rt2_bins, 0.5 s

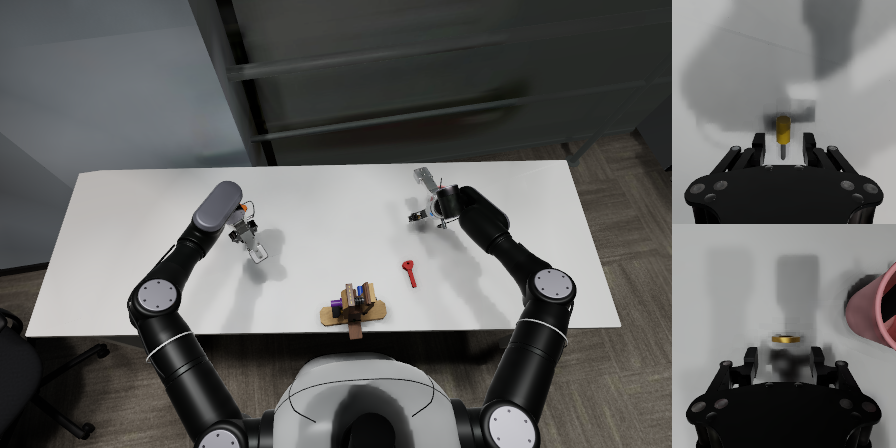R 596 -246 56, 33 10 -94, 24 -97 -2, 43. L 552 316 66, 9 4 -100, -53 85 -1, 31. Camera 59 29 1159, 43 0 -90, -5 -100 -2

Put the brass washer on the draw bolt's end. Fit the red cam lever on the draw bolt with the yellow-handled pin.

0 131 127 123 124 130 125 88 130 127 118 131 129 126 137
